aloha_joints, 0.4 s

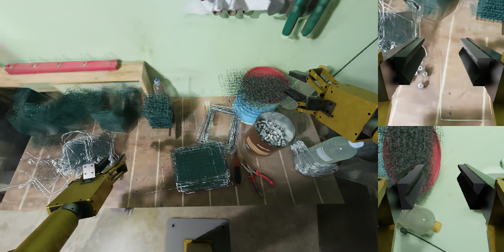R joints -10 52 5 -112 23 83 -8, 623 -254 293, 85 13 -51, 50 8 86, 41. L joints 62 87 -29 -120 17 126 -73, 421 299 153, 62 11 -78, 18 -98 0, 42. Camera 309 41 663, 42 2 -91, 1 -100 -2
[1.090, 1.510, -0.514, -2.086, 0.297, 2.202, -1.270, 0.47, -0.175, 0.905, 0.087, -1.963, 0.410, 1.452, -0.137, 0.46]

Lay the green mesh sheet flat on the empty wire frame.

[1.098, 1.505, -0.514, -2.086, 0.298, 2.195, -1.274, 0.49, -0.205, 1.073, -0.007, -2.000, 0.269, 1.674, 0.027, 0.48]
